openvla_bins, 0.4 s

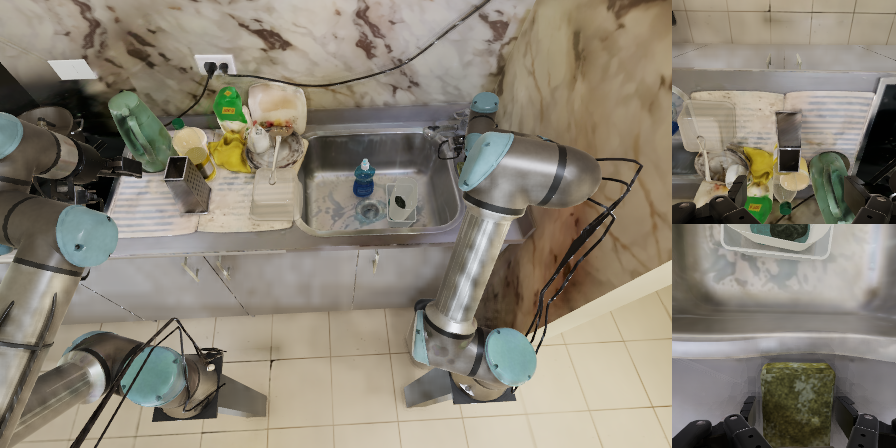R 485 -199 1290, 18 49 85, -6 -86 50, 74. L -468 -106 767, -2 3 100, -100 5 -2, 88. Camera 1257, -1 -50 -86

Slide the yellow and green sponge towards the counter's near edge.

128 129 123 128 128 128 42 128 128 128 128 128 128 255
